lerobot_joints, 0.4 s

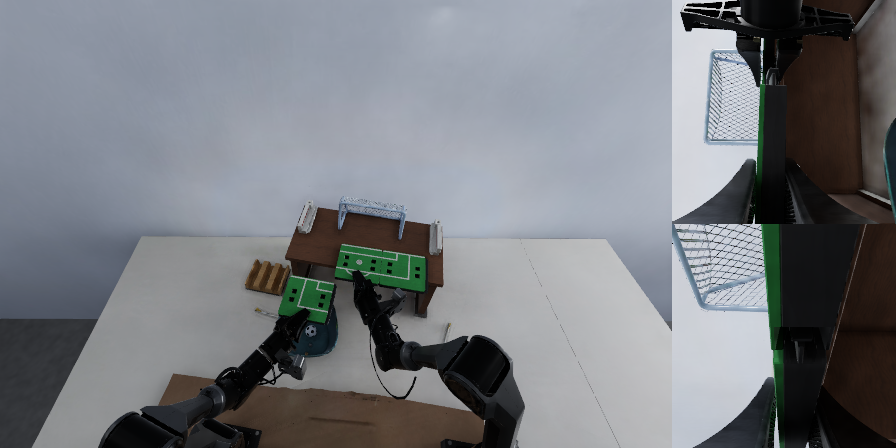R joints 48 108 -43 31 -66 75, 391 -1 222, 93 36 0, 0 0 -100, 14. L joints -12 71 -5 19 -62 81, 266 128 221, 81 -58 0, 0 1 -100, 14. Camera -93 33 987, 66 4 -75, 7 -100 1
{"right_j1.pos": 48.2, "right_j2.pos": 108.2, "right_j3.pos": -42.8, "right_j4.pos": 30.8, "right_j5.pos": -65.7, "right_j6.pos": 75.1, "right_grip.pos": 14, "left_j1.pos": -11.5, "left_j2.pos": 71.0, "left_j3.pos": -4.9, "left_j4.pos": 19.3, "left_j5.pos": -62.4, "left_j6.pos": 80.8, "left_grip.pos": 14}

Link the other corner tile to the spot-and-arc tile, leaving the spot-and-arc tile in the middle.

{"right_j1.pos": 47.6, "right_j2.pos": 107.5, "right_j3.pos": -41.2, "right_j4.pos": 30.6, "right_j5.pos": -66.4, "right_j6.pos": 75.7, "right_grip.pos": 0, "left_j1.pos": -11.9, "left_j2.pos": 73.7, "left_j3.pos": -6.6, "left_j4.pos": 18.7, "left_j5.pos": -63.8, "left_j6.pos": 81.3, "left_grip.pos": 0}
